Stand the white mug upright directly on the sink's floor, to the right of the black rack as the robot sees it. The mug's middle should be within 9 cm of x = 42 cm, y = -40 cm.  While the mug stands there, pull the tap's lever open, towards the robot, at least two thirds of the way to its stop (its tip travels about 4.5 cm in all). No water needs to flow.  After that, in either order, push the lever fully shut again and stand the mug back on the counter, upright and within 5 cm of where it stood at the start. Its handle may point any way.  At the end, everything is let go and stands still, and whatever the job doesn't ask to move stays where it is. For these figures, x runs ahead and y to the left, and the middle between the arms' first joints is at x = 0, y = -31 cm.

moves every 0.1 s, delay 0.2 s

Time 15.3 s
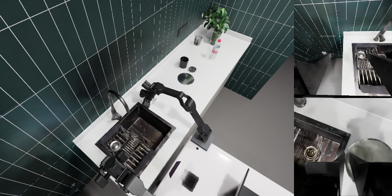C553 R494783457465593510531501595007 L448734308438559551562498578086

R499484500
R500486501
R500491501
R500497501
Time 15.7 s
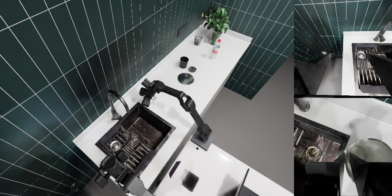C553 R494778457465593510531501595007 L448734308438559551562498578086

hold
R500498500
R500497500
R500498500
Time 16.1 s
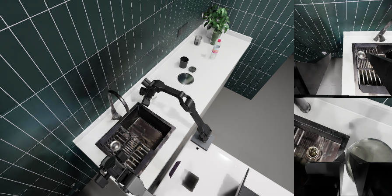C553 R494777457465593510531501595007 L448734308438559551562498578086

hold
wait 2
R498499492500498500494
R493500470500493500494
R489501442500486500494
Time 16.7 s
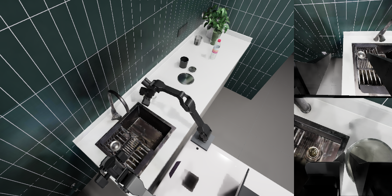C553 R494777457465593510531501595007 L448734308438559551562498578086

R489502420500481500494
R495503409500478500494
R504505407500477500494
R512507416500479500494
